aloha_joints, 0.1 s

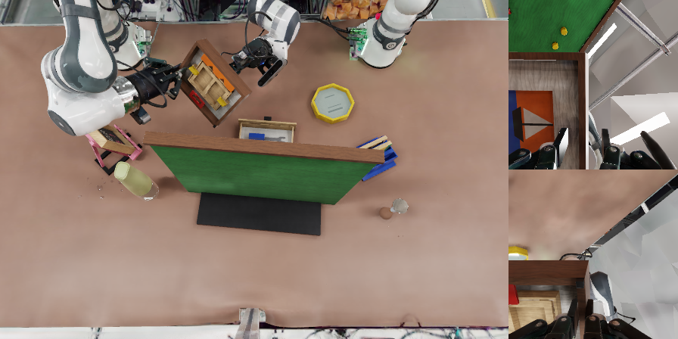R joints -95 -18 106 -118 60 68 58, 314 -190 335, -72 57 -41, -69 -64 32, 9. L joints -113 31 33 -134 128 82 70, 312 -42 351, 71 -44 54, -21 61 76, 38. Camera 870 30 1042, -34 -1 -94, 0 100 -2
[-1.966, 0.542, 0.579, -2.332, 2.227, 1.434, 1.227, 0.44, -1.650, -0.319, 1.856, -2.055, 1.039, 1.195, 1.008, 0.10]

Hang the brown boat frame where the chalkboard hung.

[-1.950, 0.550, 0.590, -2.296, 2.243, 1.458, 1.238, 0.45, -1.651, -0.319, 1.856, -2.055, 1.039, 1.195, 1.008, 0.00]
